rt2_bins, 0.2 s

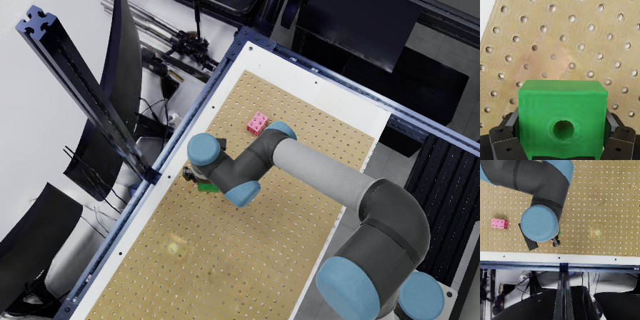R 610 -36 94, 0 1 -100, -92 -40 0, 59. Camera 375 231 1387, 14 -27 -95, -88 -47 1

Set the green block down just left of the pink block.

0 126 110 124 128 128 128 199
